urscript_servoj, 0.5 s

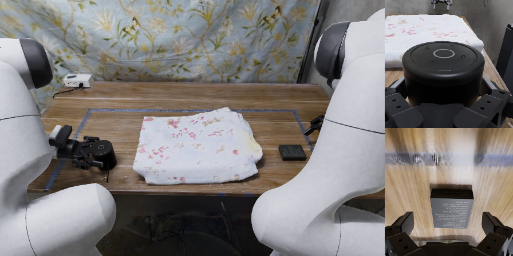R joints -18 31 -19 -112 39 116 -18, 484 -488 71, 2 51 -86, -100 -1 -3, 85. L joints 26 42 11 -116 -56 86 120, 418 322 58, 0 -97 -26, -100 -1 2, 85. Camera -180 -13 766, 73 0 -68, 1 -100 1
servoj([-0.3088, 0.5469, -0.3328, -1.9532, 0.6875, 2.0314, -0.3114]) # right
rq_move(1) # right
servoj([0.4544, 0.7347, 0.1945, -2.0270, -0.9740, 1.5021, 2.0862]) # left
rq_move(1) # left

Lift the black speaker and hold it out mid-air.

servoj([-0.2979, 0.5009, -0.3565, -1.9605, 0.6348, 1.9889, -0.2607]) # right
servoj([0.4442, 0.7394, 0.1984, -2.0252, -0.9853, 1.5042, 2.1079]) # left
